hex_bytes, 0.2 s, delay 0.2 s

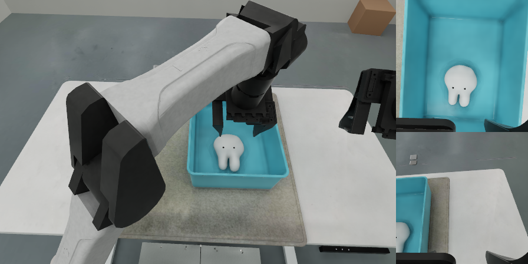R 316 319 261, 8 67 74, 99 1 -11, 73. L 96 396 304, -1 95 32, 100 1 1, 74. Camera 548, 1 79 61, 100 -2 0

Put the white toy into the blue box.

done
